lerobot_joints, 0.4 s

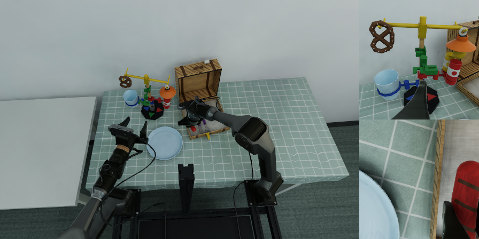R joints 43 118 -84 -8 51 28, 342 -21 58, 24 5 -97, 23 -97 1, 21. L joints -16 43 -18 7 -10 -6, 259 211 256, 94 -32 -16, -33 -94 -5, 69. Camera -155 49 981, 50 -1 -87, -7 -100 -2
{"right_j1.pos": 42.6, "right_j2.pos": 118.3, "right_j3.pos": -84.5, "right_j4.pos": -7.9, "right_j5.pos": 50.6, "right_j6.pos": 27.7, "right_grip.pos": 21, "left_j1.pos": -16.0, "left_j2.pos": 42.8, "left_j3.pos": -17.9, "left_j4.pos": 7.0, "left_j5.pos": -9.9, "left_j6.pos": -6.4, "left_grip.pos": 69}

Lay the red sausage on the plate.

{"right_j1.pos": 49.7, "right_j2.pos": 121.9, "right_j3.pos": -92.6, "right_j4.pos": -5.3, "right_j5.pos": 53.7, "right_j6.pos": 19.9, "right_grip.pos": 0, "left_j1.pos": -16.0, "left_j2.pos": 42.8, "left_j3.pos": -17.9, "left_j4.pos": 7.0, "left_j5.pos": -9.9, "left_j6.pos": -6.4, "left_grip.pos": 70}
